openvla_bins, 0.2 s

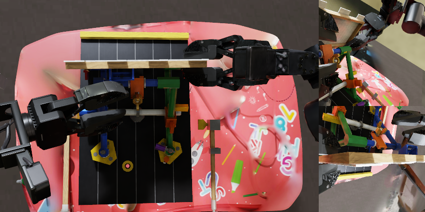R 61 -87 699, -77 -7 64, -1 -99 -12, 15. L -70 -4 639, 88 -23 41, -18 64 75, 42. Camera 858, 8 -14 -99

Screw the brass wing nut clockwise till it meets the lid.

128 128 128 128 128 128 0 130 130 127 144 103 127 133
